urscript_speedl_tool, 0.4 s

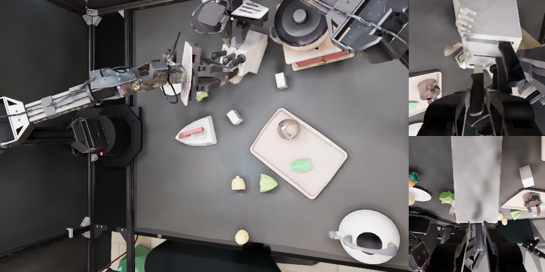R -268 770 219, -30 67 -68, 92 1 -39, 19. L -282 762 146, 69 71 14, 31 -47 83, 17. Camera 915, -41 91 -1, 91 41 0

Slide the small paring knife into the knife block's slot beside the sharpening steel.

speedl(in_tool([0.000, 0.001, 0.000, 0.00, 0.00, 0.00]), a=5) # right
rq_move(171) # right
speedl(in_tool([0.016, 0.002, 0.020, 0.00, 0.00, 0.00]), a=5) # left
rq_move(255) # left
